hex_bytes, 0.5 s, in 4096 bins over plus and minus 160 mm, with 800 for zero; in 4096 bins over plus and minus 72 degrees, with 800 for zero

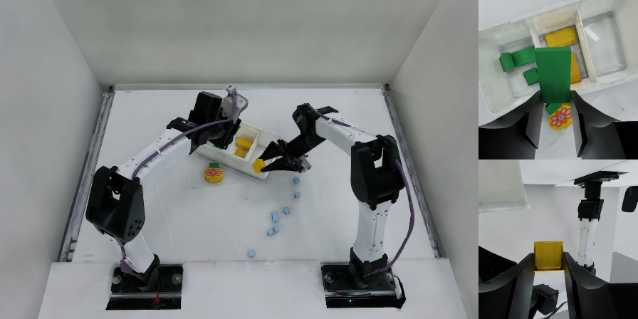R 74 821 475, -76 58 -30, 36 -1 -93, 31. L -40 802 570, 44 68 58, 77 5 -63, 31. Camera 969, 0 86 52, 100 0 0

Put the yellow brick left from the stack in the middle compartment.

81780080C7FD802801FFF82C5BAB2390763478EFFF
